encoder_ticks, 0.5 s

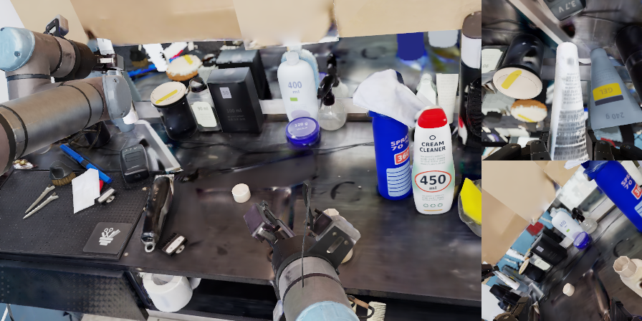R joints 120 -51 112 -220 -76 -130, 534 233 168, 66 67 -35, 21 -61 -76, 87. L joints 117 -49 78 -167 -98 5, 744 797 210, 72 22 -66, -31 95 -4, 42. Camera 87 -176 844, 53 54 -66, 54 -81 -23
3413,1463,3326,-454,1183,568,87,3383,1490,2931,152,936,2107,42

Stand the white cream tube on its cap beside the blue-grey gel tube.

3396,1457,3353,-437,1176,337,87,3385,1533,2933,57,930,2103,2
